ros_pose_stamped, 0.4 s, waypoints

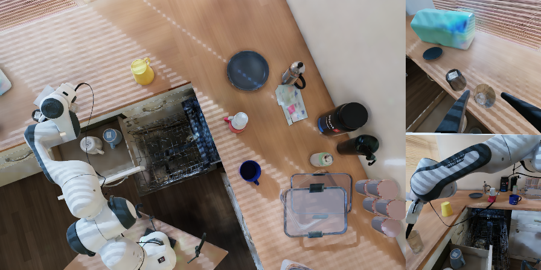R 480 660 153, 11 49 -86, 98 -21 0, 77. Camera 450 -66 1333, 12 5 -99, 38 -92 0
pose: {position: {x: 0.4796, y: 0.6598, z: 0.1535}, orientation: {x: -0.752, y: -0.606, z: -0.203, w: 0.163}}
gripper: {position: 0.0772}

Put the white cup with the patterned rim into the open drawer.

pose: {position: {x: 0.4802, y: 0.6598, z: 0.1554}, orientation: {x: -0.751, y: -0.608, z: -0.200, w: 0.163}}
gripper: {position: 0.0780}
